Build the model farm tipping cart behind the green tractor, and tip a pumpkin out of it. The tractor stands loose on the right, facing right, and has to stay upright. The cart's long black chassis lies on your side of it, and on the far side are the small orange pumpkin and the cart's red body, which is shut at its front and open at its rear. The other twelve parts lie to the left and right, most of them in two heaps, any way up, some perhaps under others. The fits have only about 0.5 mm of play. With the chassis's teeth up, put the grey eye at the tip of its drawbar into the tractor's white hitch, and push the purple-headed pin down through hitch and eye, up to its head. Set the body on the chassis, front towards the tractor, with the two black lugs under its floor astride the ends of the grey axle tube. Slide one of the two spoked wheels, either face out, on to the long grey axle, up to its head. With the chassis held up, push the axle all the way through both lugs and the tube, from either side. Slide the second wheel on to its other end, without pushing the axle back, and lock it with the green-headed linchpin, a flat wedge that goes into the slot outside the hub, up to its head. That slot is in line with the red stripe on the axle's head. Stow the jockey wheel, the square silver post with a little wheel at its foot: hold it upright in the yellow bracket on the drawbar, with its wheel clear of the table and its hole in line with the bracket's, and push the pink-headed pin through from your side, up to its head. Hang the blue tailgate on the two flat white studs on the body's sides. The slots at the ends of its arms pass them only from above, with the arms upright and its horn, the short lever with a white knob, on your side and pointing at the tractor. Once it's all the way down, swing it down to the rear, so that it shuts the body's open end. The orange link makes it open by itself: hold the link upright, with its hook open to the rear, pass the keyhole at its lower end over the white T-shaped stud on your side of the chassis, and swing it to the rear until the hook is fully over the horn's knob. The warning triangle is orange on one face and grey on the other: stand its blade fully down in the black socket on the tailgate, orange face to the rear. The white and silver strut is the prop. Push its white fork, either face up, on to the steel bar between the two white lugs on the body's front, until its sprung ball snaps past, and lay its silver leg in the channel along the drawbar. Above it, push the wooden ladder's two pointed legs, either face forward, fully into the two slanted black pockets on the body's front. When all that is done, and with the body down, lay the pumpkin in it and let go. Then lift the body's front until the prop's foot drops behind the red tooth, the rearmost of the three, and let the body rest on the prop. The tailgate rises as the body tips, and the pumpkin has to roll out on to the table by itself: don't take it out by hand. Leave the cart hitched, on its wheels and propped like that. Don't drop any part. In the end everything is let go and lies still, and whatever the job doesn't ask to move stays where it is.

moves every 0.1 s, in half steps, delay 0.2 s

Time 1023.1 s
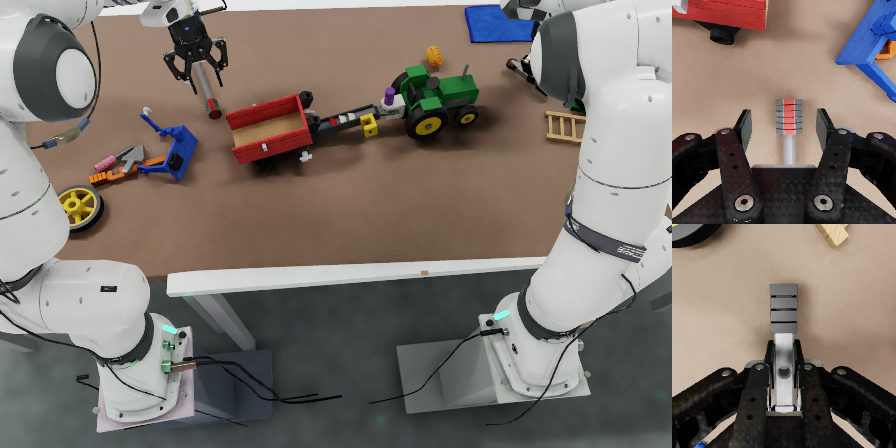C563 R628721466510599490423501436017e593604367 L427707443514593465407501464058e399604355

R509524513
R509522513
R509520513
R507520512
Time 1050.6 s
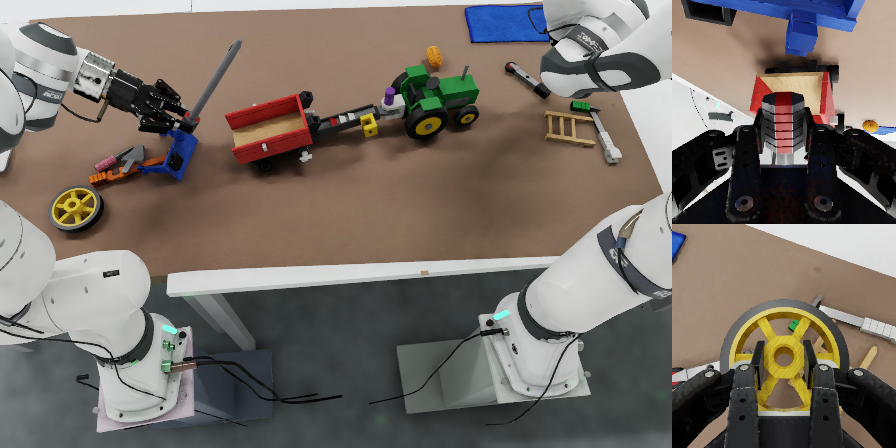C563 R640697448549584524542501409035e616586328 L424699412582556488507511599033e392590326

R425476489503502510490
R421474489503502510490
R411472486503504512490
R427476489503504510490
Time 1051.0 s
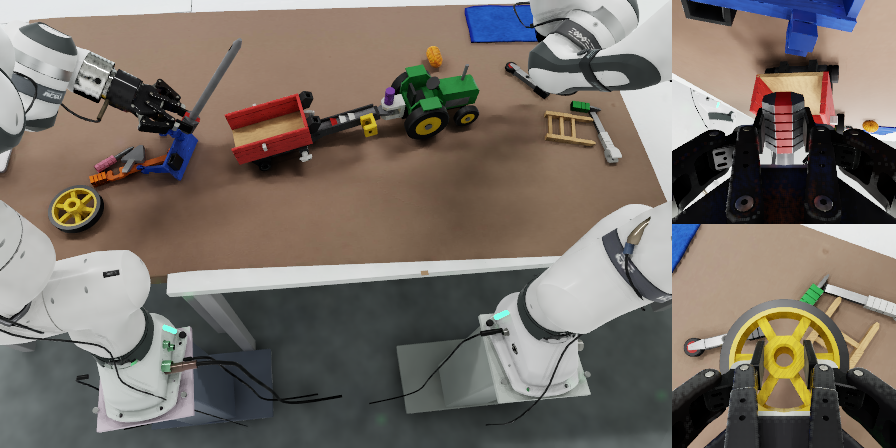C563 R629693446546585525544502410035e618586324 L424699412582556488507511599033e392590326

R425476489503504510490
R421476489503502510490
R411472488503502512490
R426478491503504510490
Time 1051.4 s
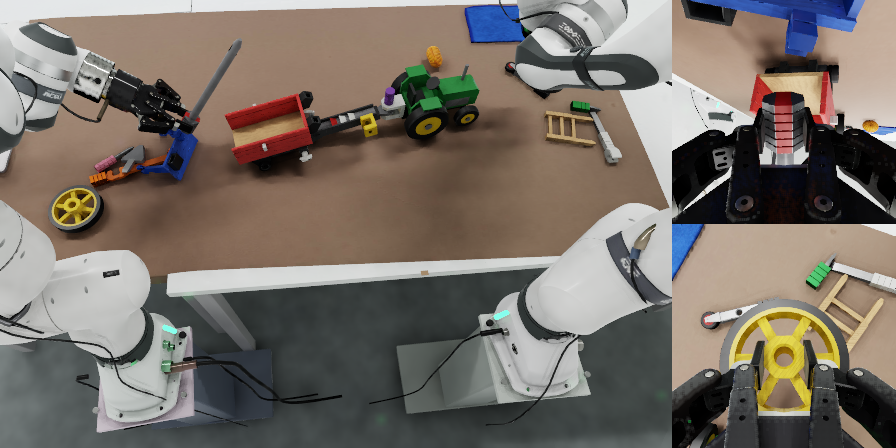C563 R620689444544586526545504411035e620586321 L424699412582556488507511599033e392590326

R424476491503504510490
R420474491501504510490
R408470490501502510490
R426474497501504508490
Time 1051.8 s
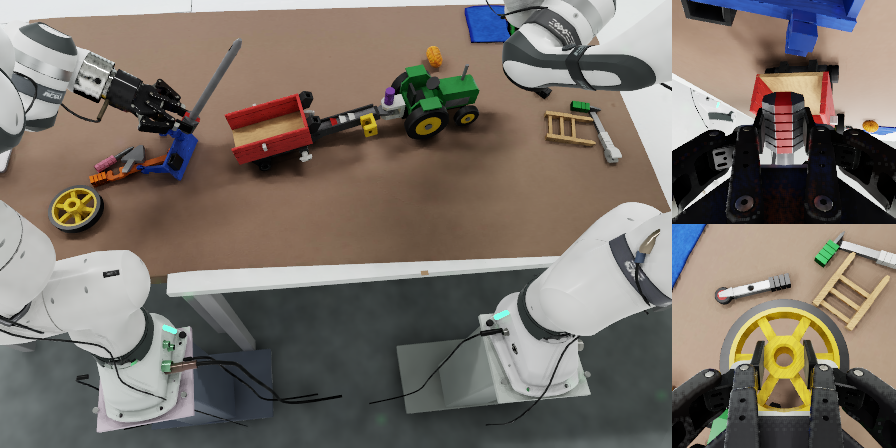C563 R608685442540588527546506412035e621586319 L424699412582556488507511599033e392590326

R424470499503504508490
R420468501503504510490
R408464498503504510490
R426472501501504508490
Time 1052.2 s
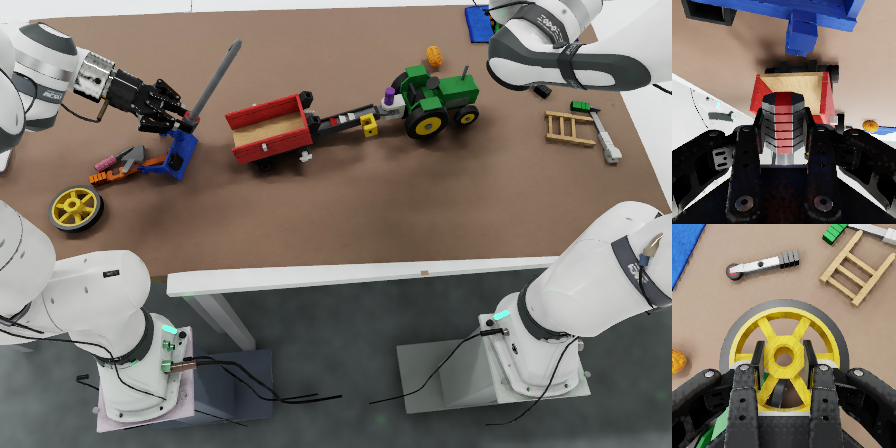C563 R599682440537589528548507412035e621586318 L424699412582556488507511599033e392590326

R422470499501504508490
R418470499501504510490
R406466498501504512490
R424472501501504510490
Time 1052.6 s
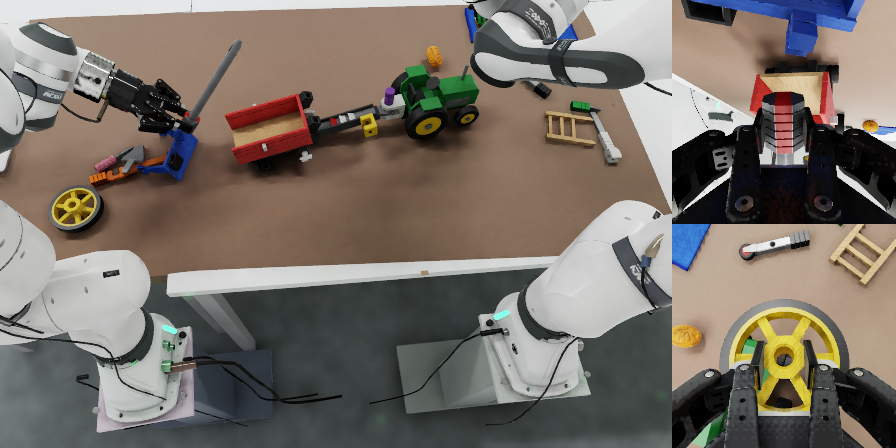C563 R588678438534590529549509413035e620586317 L424699412582556488507511599033e392590326

R420472501501504508490
R416472499501504508490
R404470498501504510490
R420476501501504508490
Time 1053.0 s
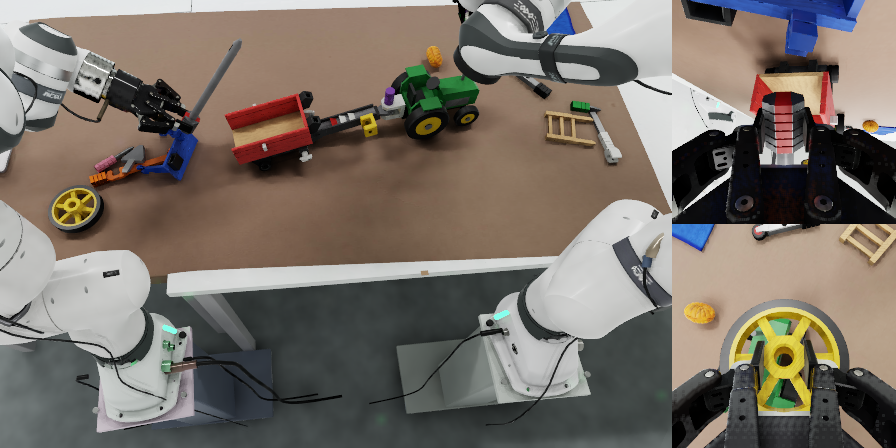C563 R577673436530591529550512414035e619586317 L424699412582556488507511599033e392590326

R416476503501504508490
R412478504499504508490
R400474504499504510490
R417482507499504508490
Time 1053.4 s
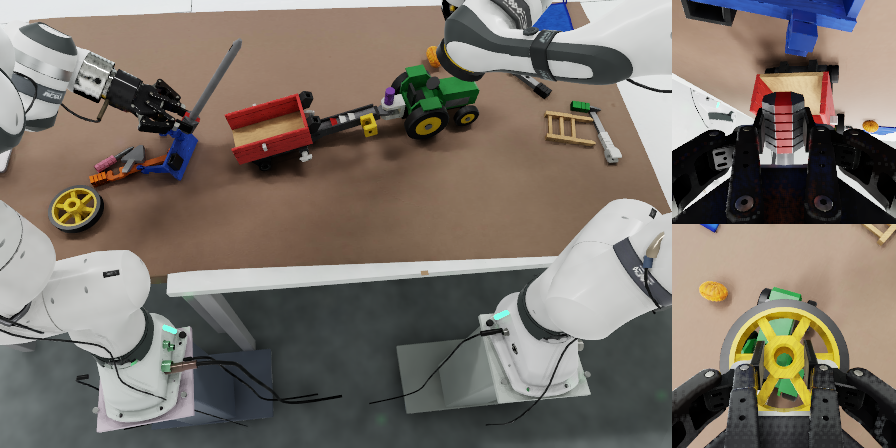C563 R568669434526591531551514415035e618586317 L424699412582556488507511599033e392590326

R411484510500504506490
R405486510500504506490
R393482509499504508490
R409490512500506506490
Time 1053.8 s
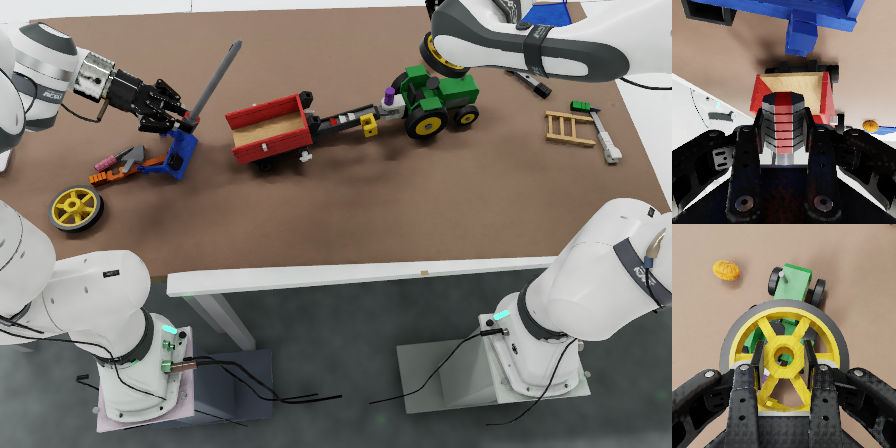C563 R558664431522592532552516416035e617586317 L424699412582556488507511599033e392590326

R405488512500506506490
R401488512498506506490
R389484509497504508490
R407490512498506506490
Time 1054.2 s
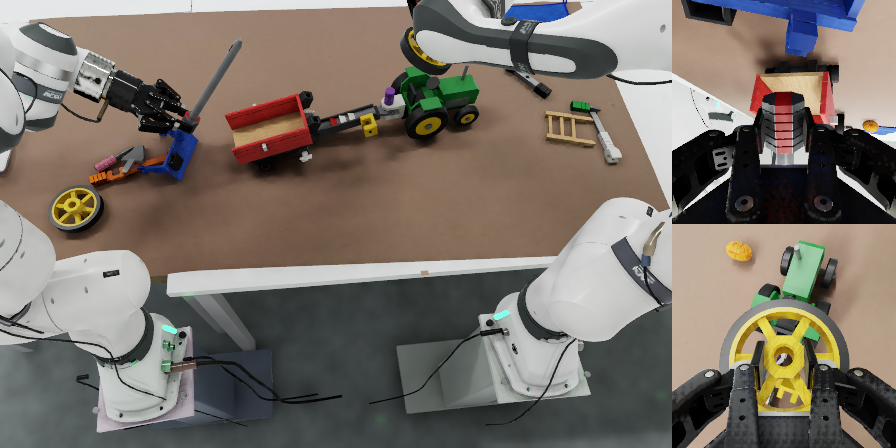C563 R546659430518593533553519417035e614585319 L424699412582556488507511599033e392590326

R403490512498506506490
R399488512498504506490
R387484509497504508490
R405492512498504506490
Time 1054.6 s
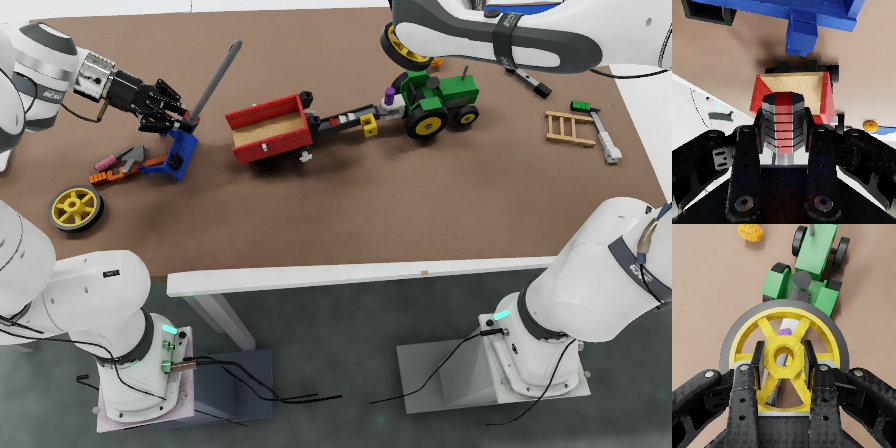C563 R537656428515593533553520418035e611585321 L424699412582556488507511599033e392590326

R401492510500506506490
R395492509499504508490
R383486506497504510490
R403494508497504508490
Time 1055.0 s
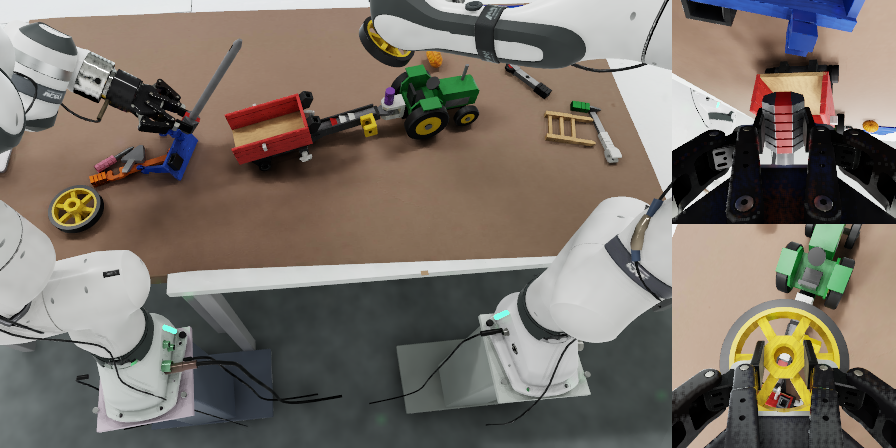C563 R525651427512593534554523419035e606585323 L424699412582556488507511599033e392590326

R399492510498506506490
R395492509498504506490
R381488506497504508490
R399496510497504508490
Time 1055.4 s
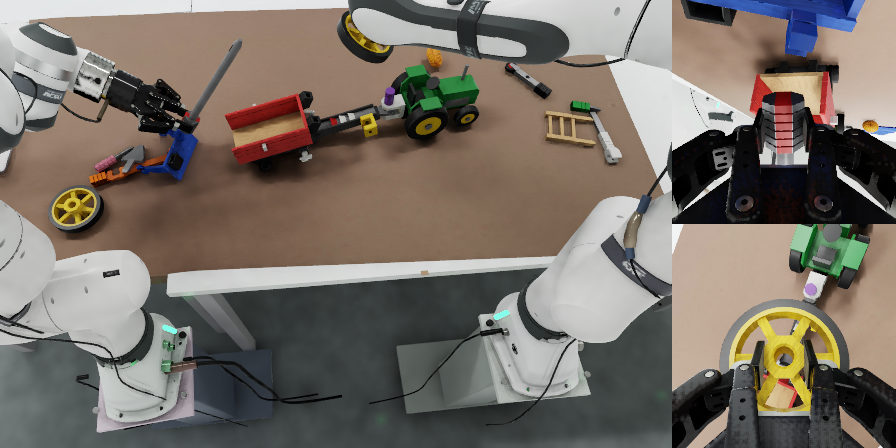C563 R516647425509593534555524420035e602585324 L424699412582556488507511599033e392590326

R395496507497504508490
R391496507495504508490
R381490504495504508490
R399498508495504508490
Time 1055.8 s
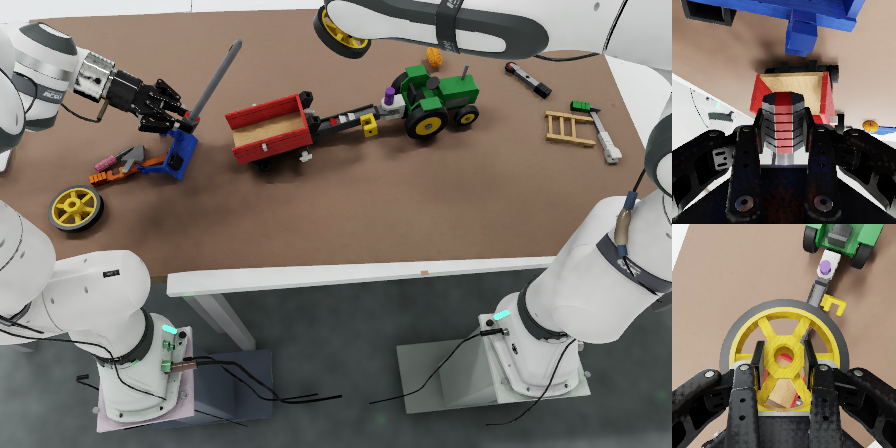C563 R506643423505594535556526421035e597586327 L424699412582556488507511599033e392590326

R393498507497504508490
R389498507497504508490
R379492504497504508490
R397500505495504508490
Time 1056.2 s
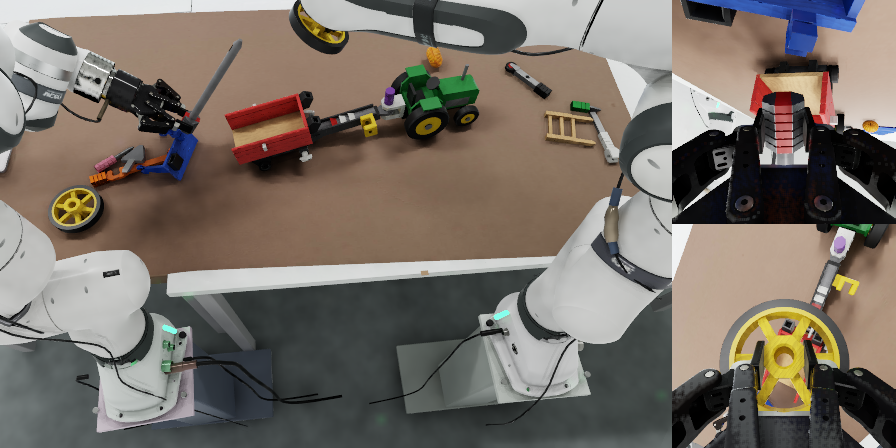C563 R494639422501594535556529422035e591588329 L424699412582556488507511599033e392590326

R391500507495504508490
R393502507495504508490
R397504507497504508490
R399510506497504508490
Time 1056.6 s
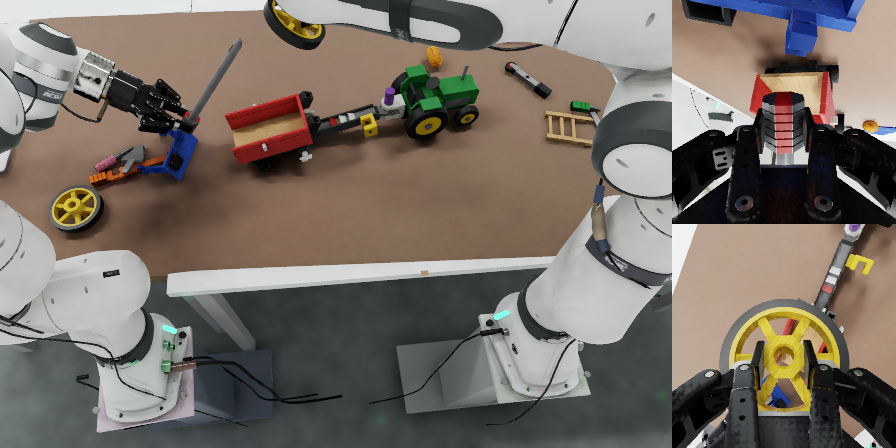C563 R485635420499594535556530423035e586589332 L424699412582556488507511599033e392590326

R405516506498506506490
R415520507496506506490
R423528509496506506490
R431534510496506504490
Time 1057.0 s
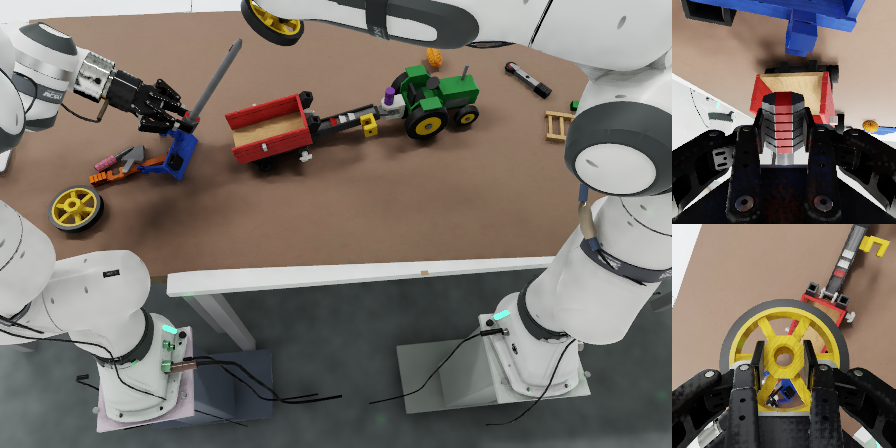C563 R476632419496593536556532424035e580591334 L424699412582556488507511599033e392590326

R439540510496506504490
R445542508496506504490
R447544509496506504490
R451542509496506504490
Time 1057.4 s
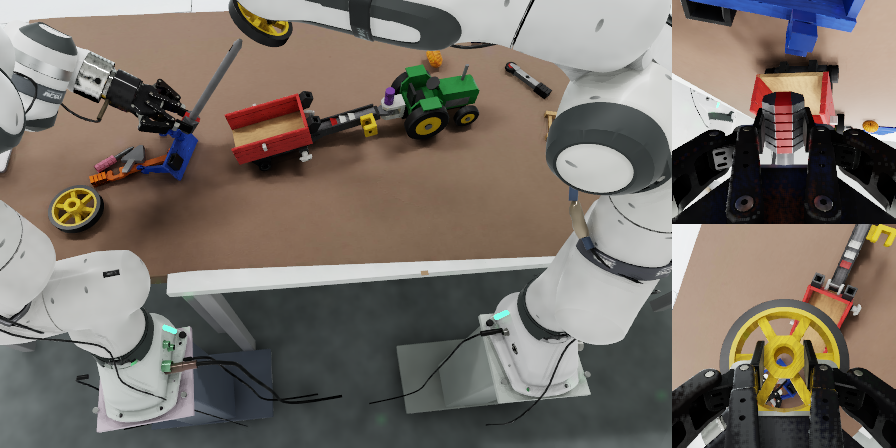C563 R472633419496593536556532424035e576593335 L424699412582556488507511599033e392590326

R451540509496506504490
R451538509498506504490
R453536509498506506490
R455532511498504506490
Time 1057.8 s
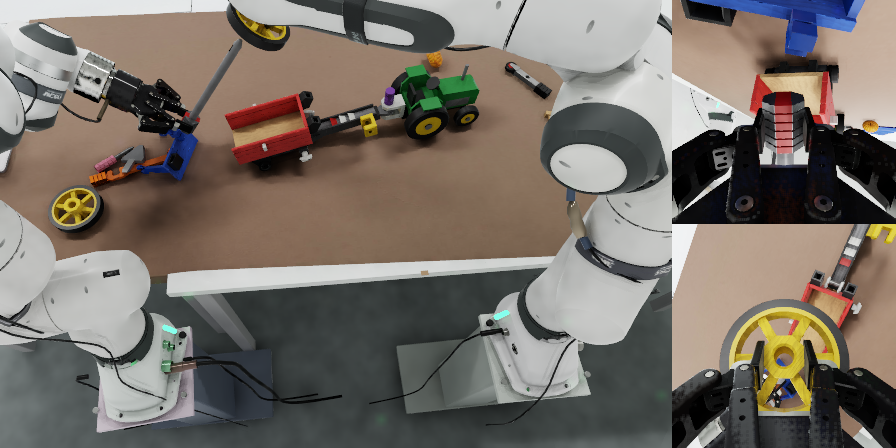C563 R471635419496593535556531423035e575594336 L424699412582556488507511599033e392590326

R455530511498504506490
R457530513498504506490
R457530513498504506490
R461530512
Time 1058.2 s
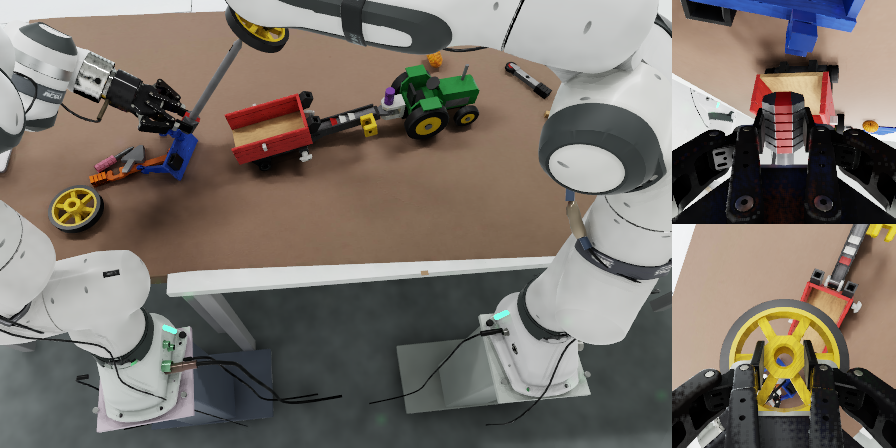C563 R470635418496594535556531423035e574594336 L424699412582556488507511599033e392590326

R471526510
R482518507
R492508503
hold
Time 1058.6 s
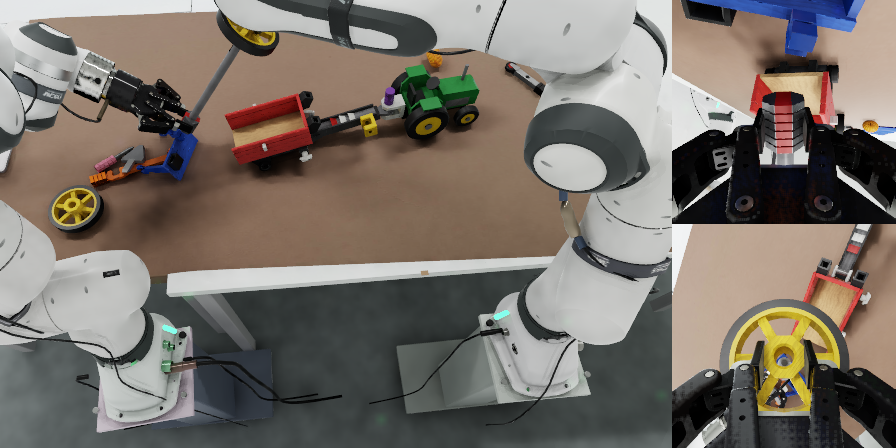C563 R465639420495594534554532422035e572596338 L424699412582556488507511599033e392590326

R506492498
R510494497
R510496497
R510500497
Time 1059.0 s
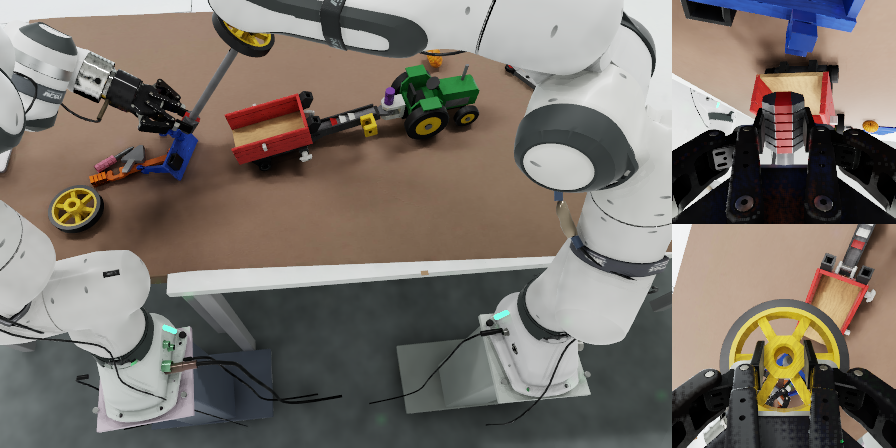C563 R464639420494594534554532422035e570597339 L424699412582556488507511599033e392590326

R510500495
R510500495
R510500495
R510500495
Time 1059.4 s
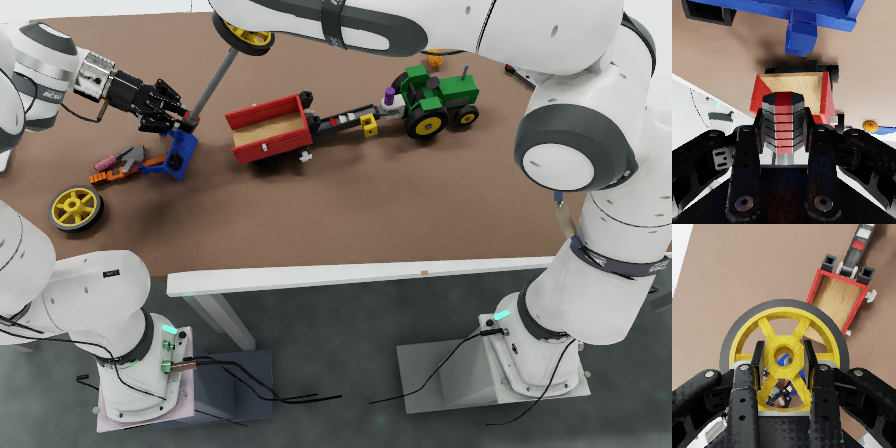C563 R464639421494594535553532422035e570597339 L424699412582556488507511599033e392590326

R508502495
R506502494
R504504496
R504504498
hold
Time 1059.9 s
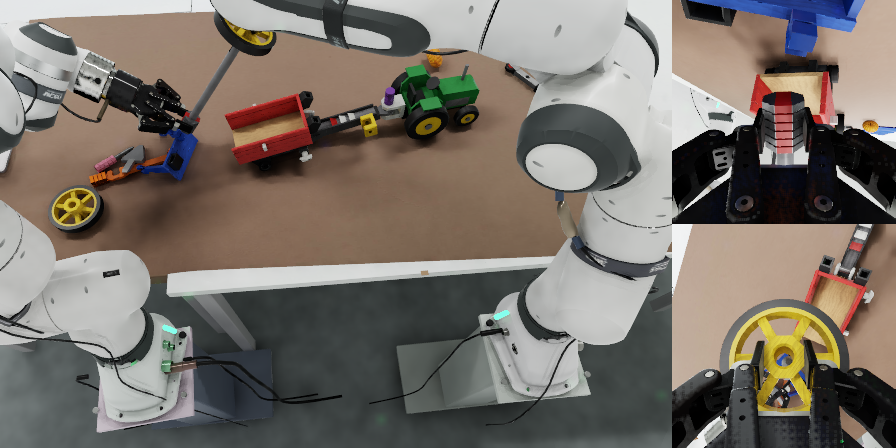C563 R465639420495594534554532422035e571597338 L424699412582556488507511599033e392590326

hold
hold
R496498502
R496498504
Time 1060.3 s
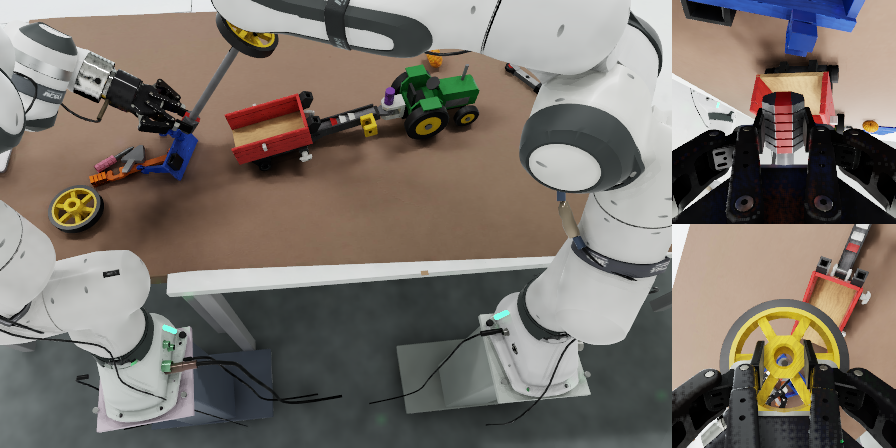C563 R465639420495594534554531422035e571596338 L424699412582556488507511599033e392590326

R496500502
R498500500
R498502500
R498502498
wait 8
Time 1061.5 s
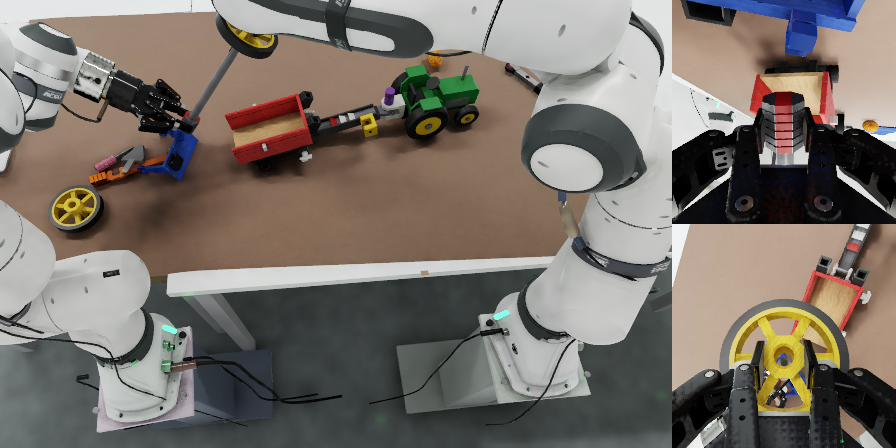C563 R465639419495594534554531422035e572596338 L424699412582556488507511599033e392590326

hold
R498500500500502502490
hold
R496504500
R496504500
R494508500
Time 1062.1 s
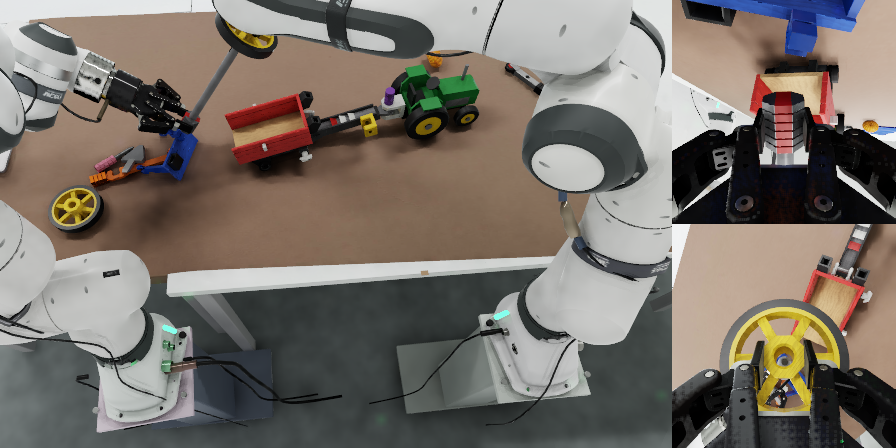C563 R465639419494594534554532422035e572596338 L424699412582556488507511599033e392590326

R492510499
R490512499
R488512499
R486512499
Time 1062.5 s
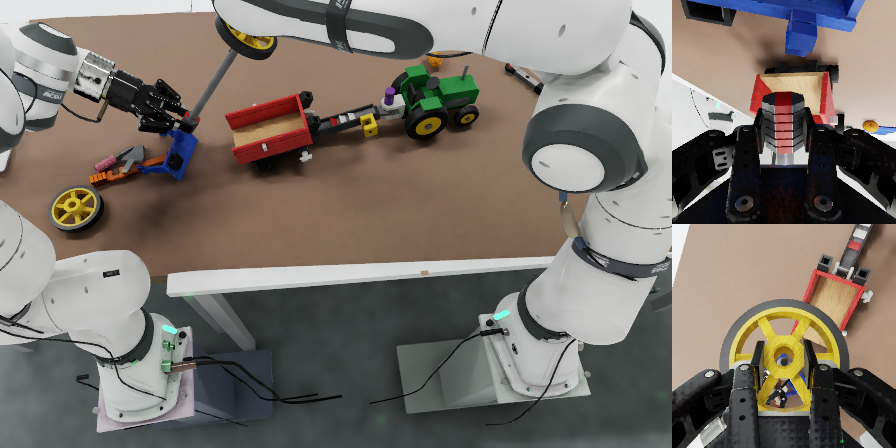C563 R465640419494594534554532422035e572596338 L424699412582556488507511599033e392590326

R486514499
R486512501
R486512501
R488508503
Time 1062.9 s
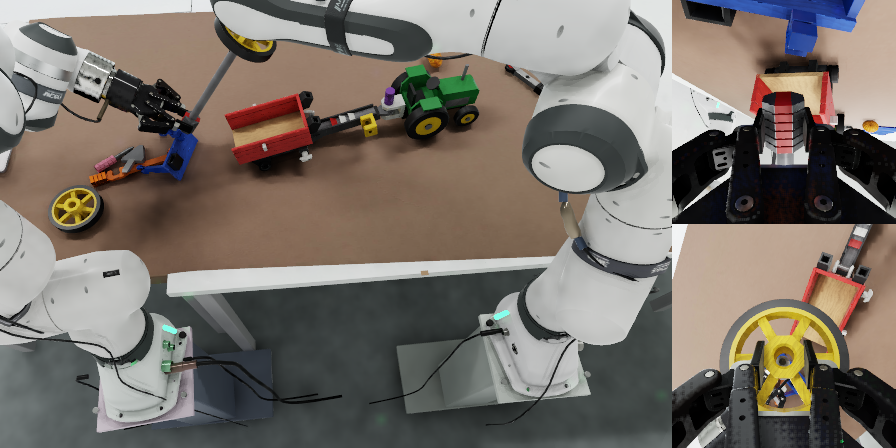C563 R464641419494594534554532422035e572596337 L424699412582556488507511599033e392590326

R488508503
R488506503
R488506503
R488506503
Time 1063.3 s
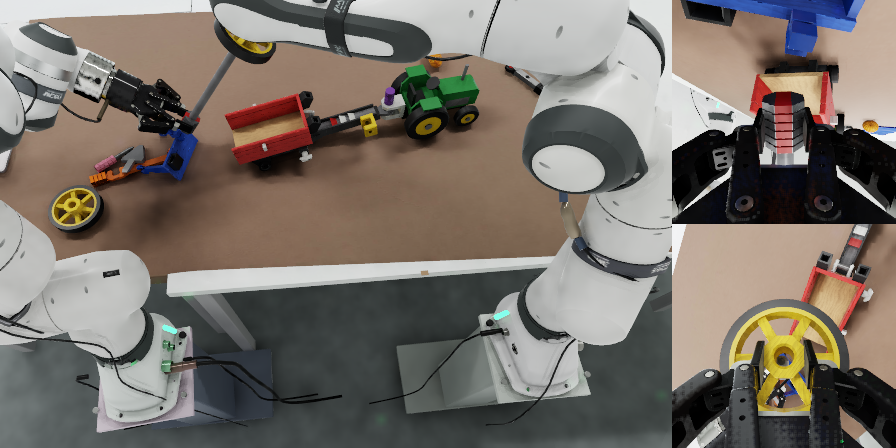C563 R464642419494594534554532422035e572596337 L424699412582556488507511599033e392590326

R490506503
R492504503
R494500504
R496496504
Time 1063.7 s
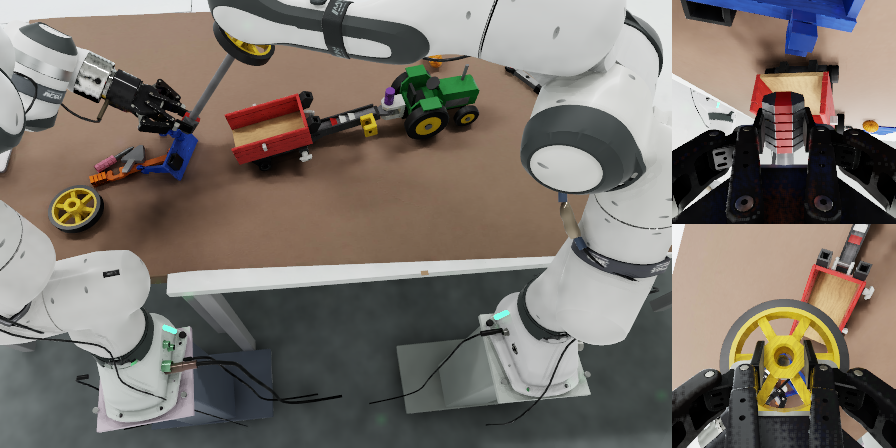C563 R463643419494594534553532421035e571596338 L424699412582556488507511599033e392590326

R496494504
R498494504
R500496502
hold
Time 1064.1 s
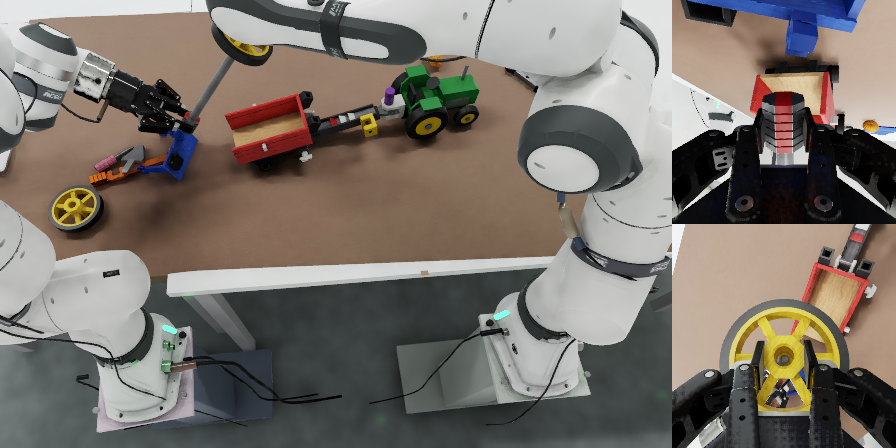C563 R462643419494594534553532421035e571597338 L424699412582556488507511599033e392590326

hold
R504498500
hold
hold
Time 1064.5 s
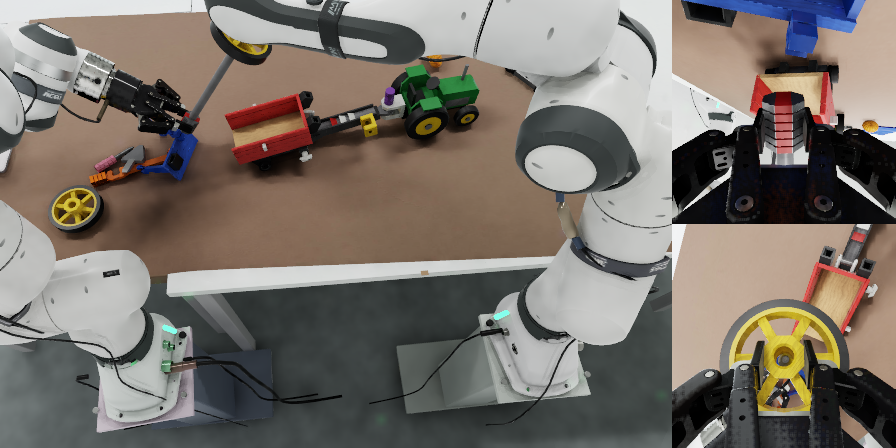C563 R462642419494594534553532421035e570597338 L424699412582556488507511599033e392590326

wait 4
R502504502
R500506502
R496510502
R494512500
R490516499
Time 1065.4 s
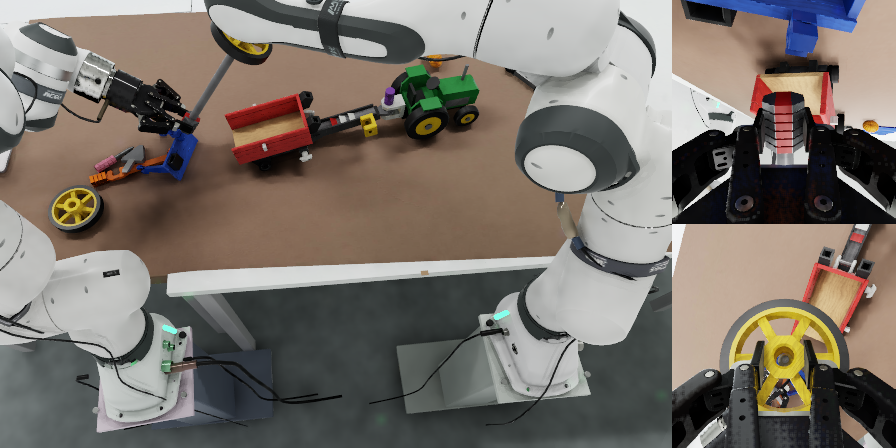C563 R462643419494594534553532421035e570597338 L424699412582556488507511599033e392590326

R488516501
R486518501
R484518501
R482518501
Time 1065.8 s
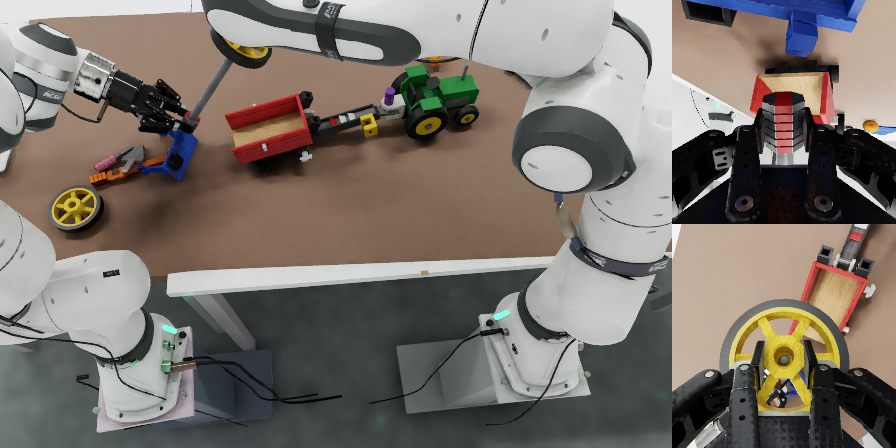C563 R462645418495594533553531421035e569597338 L424699412582556488507510599033e392590326

R482518503
R484512503
R482512503
R480514501
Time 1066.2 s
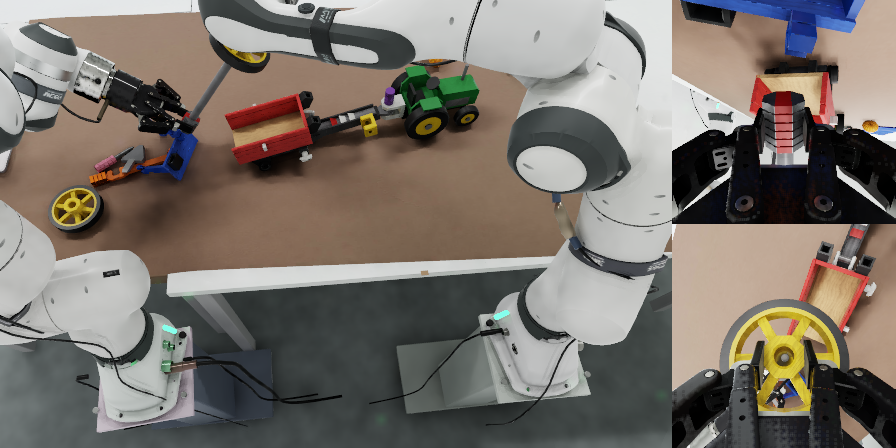C563 R461647418495594533554530421035e568598339 L424699412582556488507510599033e392590326

R480516501
R478518501
R478516501
R478516501
R480516501
R480516501
R480516501
R482514499
R490510499
hold
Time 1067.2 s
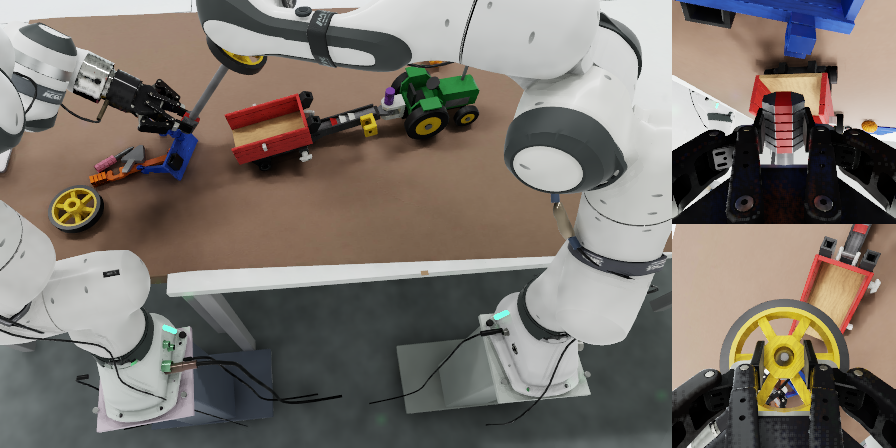C563 R458650418494594533553531421035e567599339 L424699412582556488507510599033e392590326

R508490501
R512486501
R512486501
R512486501
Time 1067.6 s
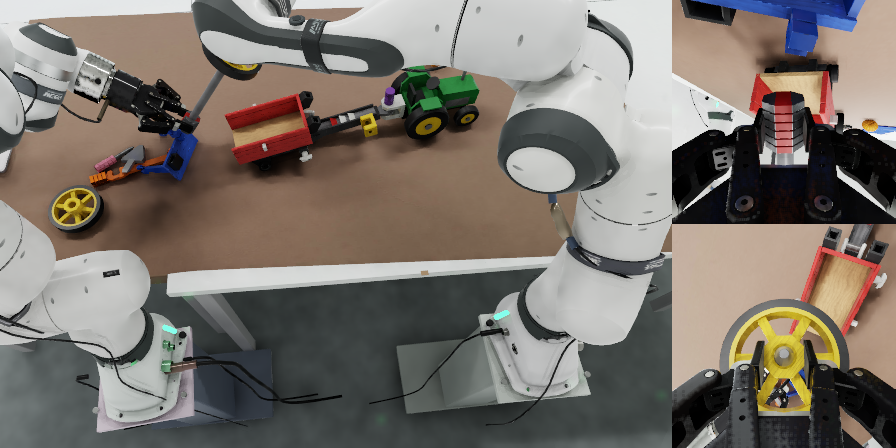C563 R457651418494594534553532421035e566600340 L425699412583555488507511599033e392590326

R512488501
R510490501
R510496501 L496504500
R510498501 L496506498
R508498499 L496506498
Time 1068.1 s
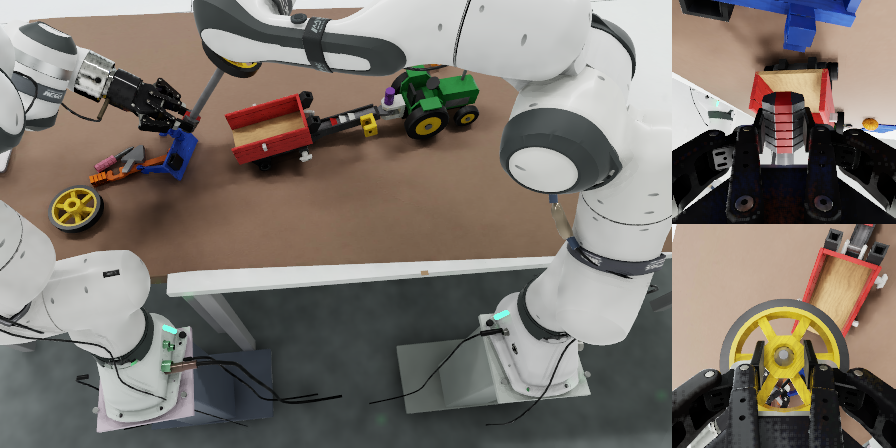C563 R457650419493594534553532422035e567599339 L425698412583555488507510599033e392590326

R508498499 L496506498
R508500499 L496506498
R504504498 L496506498
R500508498 L496506498
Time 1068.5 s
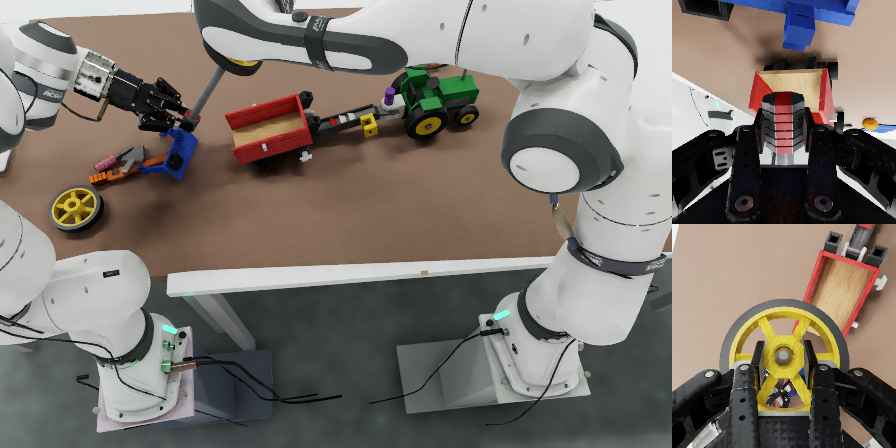C563 R458649419494594535553533421035e567599339 L425698412583555488507510599033e392590326

R498510498 L496506498
R498510498 L496506498
R498508498 L496504498
R496504498 L496504498
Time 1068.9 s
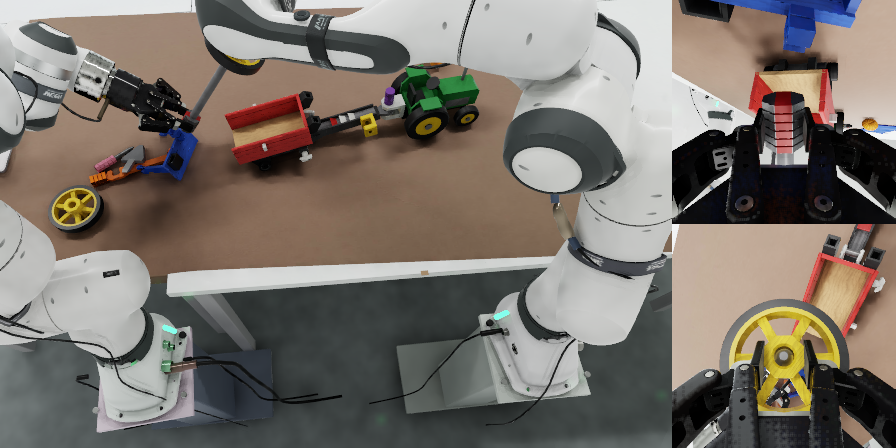C563 R458649419494594534553532421035e568599339 L425698412583555488507510599033e392590326

R496502498
R496500498
R496500500
R496500500
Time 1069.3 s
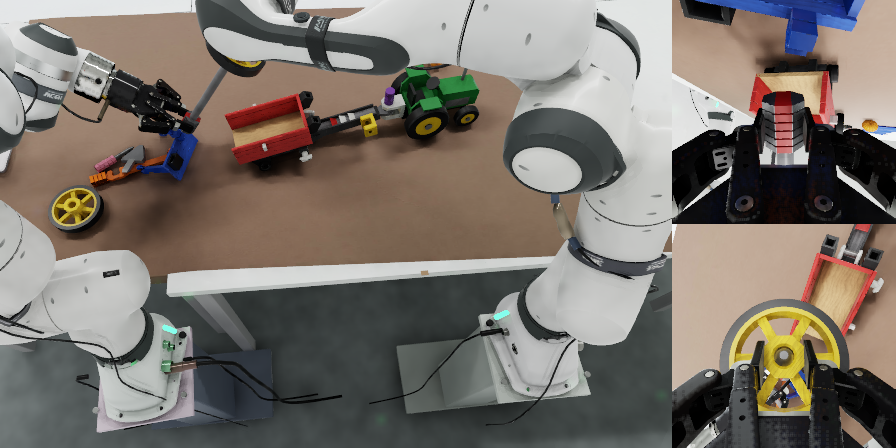C563 R458650418495594534553532421035e567599339 L424699412582556488507511599033e392590326

R496498500
R496498500
R496498500
R496498502
R496498502
R496498502
R492504501
R488510499
R476526498
R466542498
R456556497
R450566497
R448570497
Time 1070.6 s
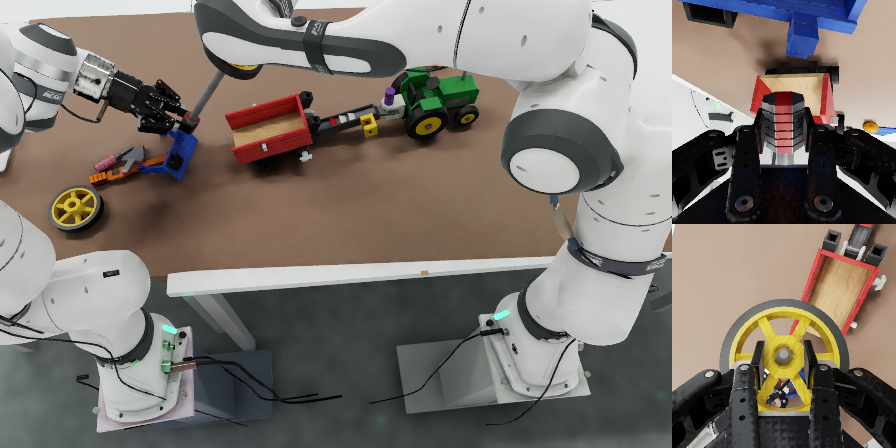C563 R456653418494594534554532422035e566600339 L424699412582556488507511599033e392590326

R444574494 L508492503
R442574494 L508490503
R440572496 L508490503
R438572496 L510488503
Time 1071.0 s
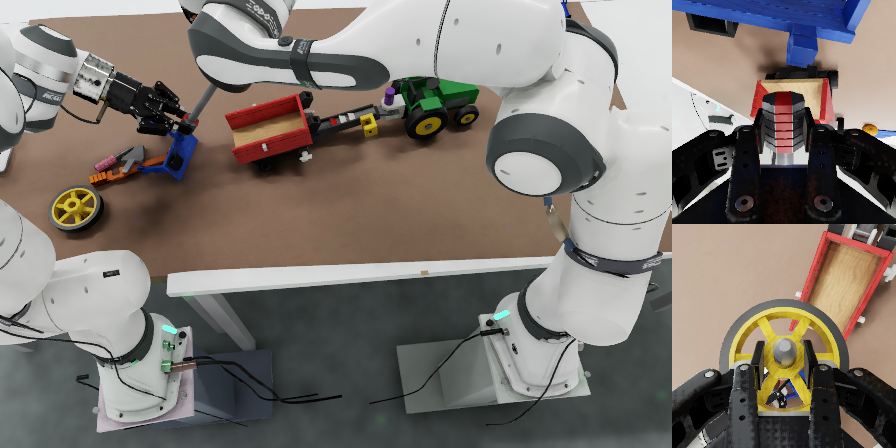C563 R451661417494594534554532422035e562603340 L423700411581557488507511599033e392590327

R438572498500504504490 L510488503
R436572500 L508488505
R438572500 L506490506
R440568500 L504492504
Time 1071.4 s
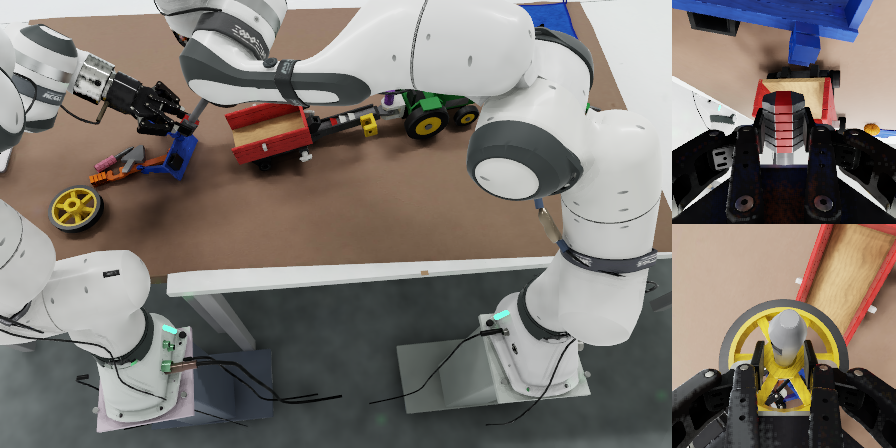C563 R445669416494594534554532422035e558606341 L424700411582556487508511599033e392590327

R438568500 L504494504
R438568498 L504496504
R442564498 L502496502
R448556499
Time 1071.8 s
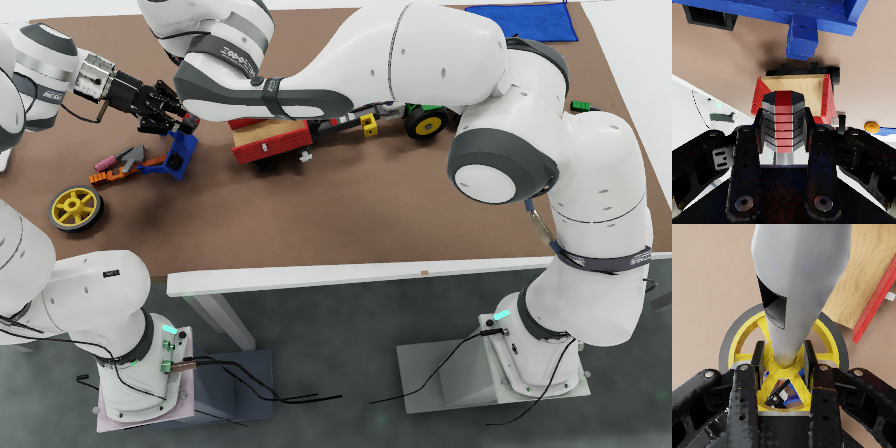C563 R440677416493594535554533423035e554611343 L424699412582556488508511599033e392590327

R454548499
R460542499
R464536500
R470530500
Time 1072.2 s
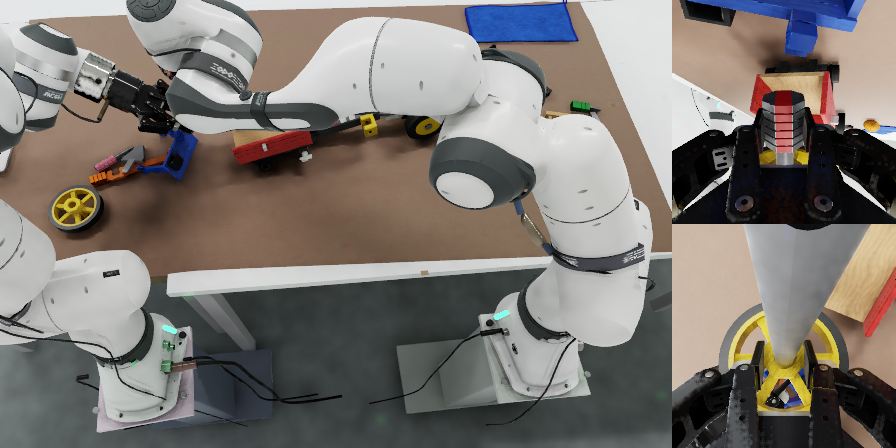C563 R435683415493593535554533423035e549615344 L425699412583555488508511599033e392590327

R472528498
R472526498 L496502500
R474524498 L496502498
R474524498 L496502498
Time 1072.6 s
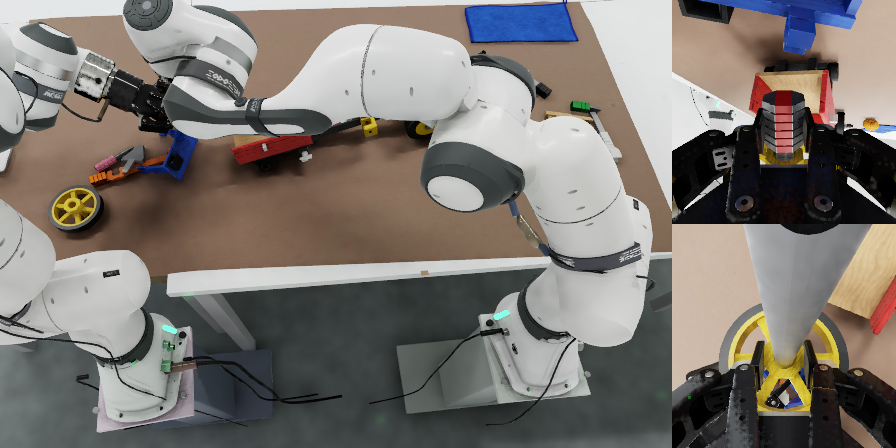C563 R433686415493593535554533423035e547618344 L425699412583555488508510599033e392590327

R474524496 L496504498
R478520497 L496504498
R480518497 L496504498
R482516497 L498504498
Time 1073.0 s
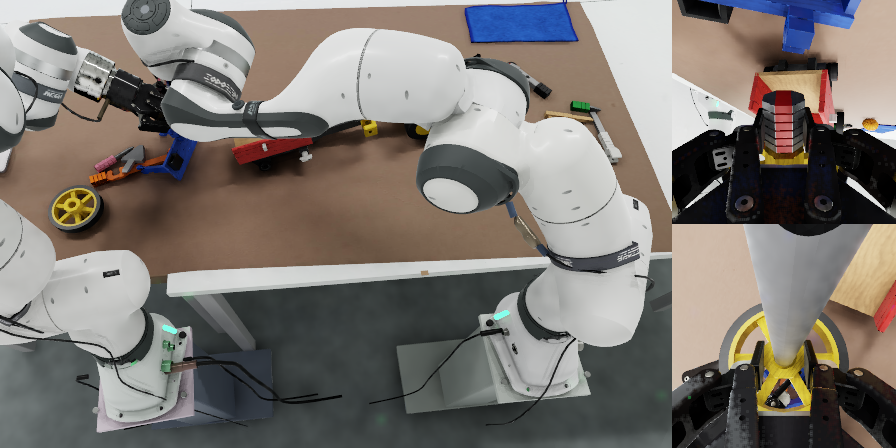C563 R431687415493593535554533423035e546620344 L425699412583555488507510599033e392590327

R484514497 L498504498
R484512497 L498504498
R484512497 L498504498
R486510497 L498504496
